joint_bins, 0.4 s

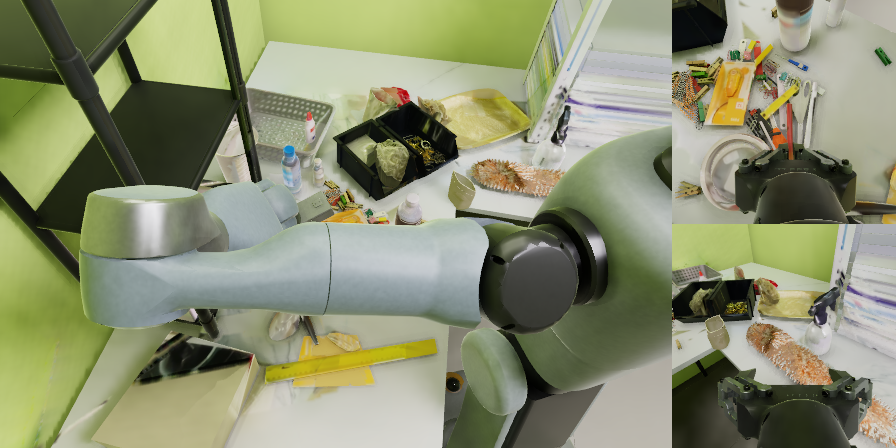R joints -117 71 69 135 26 -29 -31, 300 -321 128, 78 24 -57, 27 -96 -4, 103. L joints 104 16 -34 -110 -36 11 32, 334 321 23, 12 -32 -94, -99 -15 -7, 8. Camera -179 441 875, 58 -17 -80, -28 -96 0

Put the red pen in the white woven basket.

128 128 128 128 128 128 128 255 69 120 162 118 132 139 152 0
